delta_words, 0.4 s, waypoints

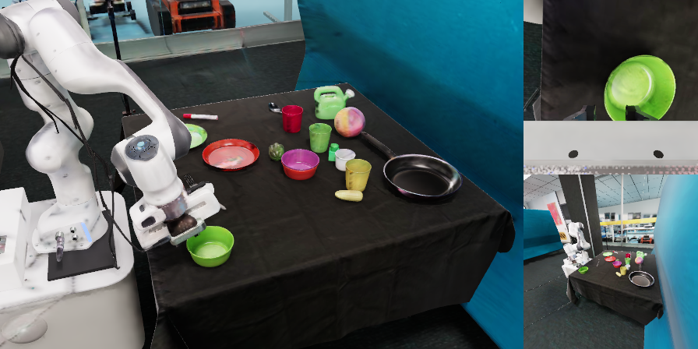R -185 756 843, 20 97 12, 86 -23 46, 35. Camera 850, 0 57 82, 100 1 0

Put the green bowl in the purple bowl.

R right 2 down 41 away 3 tipaway 0 open 1
